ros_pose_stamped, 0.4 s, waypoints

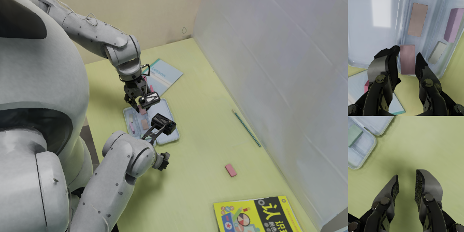R 257 -62 85, 38 27 -88, 57 -82 -1, 23. L 273 179 42, 7 -29 -95, -99 -11 -4, 20. Camera 149 -425 859, 23 53 -82, 92 -39 0
right_pose: {position: {x: 0.2567, y: -0.0619, z: 0.0853}, orientation: {x: -0.927, y: -0.288, z: -0.230, w: 0.075}}
right_gripper: {position: 0.0230}
left_pose: {position: {x: 0.2730, y: 0.1790, z: 0.0422}, orientation: {x: 0.734, y: -0.662, z: 0.125, w: 0.086}}
left_gripper: {position: 0.0204}

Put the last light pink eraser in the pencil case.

right_pose: {position: {x: 0.2567, y: -0.0619, z: 0.0852}, orientation: {x: -0.927, y: -0.288, z: -0.229, w: 0.075}}
right_gripper: {position: 0.0215}
left_pose: {position: {x: 0.2670, y: 0.1806, z: 0.0314}, orientation: {x: 0.733, y: -0.663, z: 0.124, w: 0.087}}
left_gripper: {position: 0.0053}
